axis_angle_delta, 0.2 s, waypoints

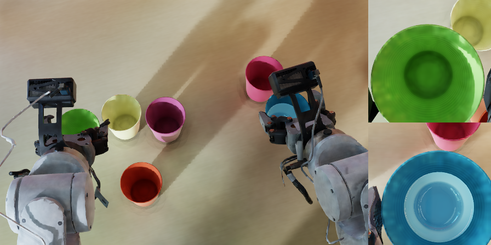R 462 -282 181, 76 2 -64, 3 -100 0, 85. L 532 68 181, 68 -16 -72, -23 -97 0, 83. Camera 179 -12 1037, 34 -10 -94, -29 -96 0

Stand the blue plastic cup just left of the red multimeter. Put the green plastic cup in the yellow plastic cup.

right position: 0.6 -1.1 0.8; rotation: -0.70 -0.71 -0.08 0.3; gripper: 6.5
left position: 0.1 -0.1 1.1; rotation: -0.14 -0.98 -0.17 0.3; gripper: 6.5
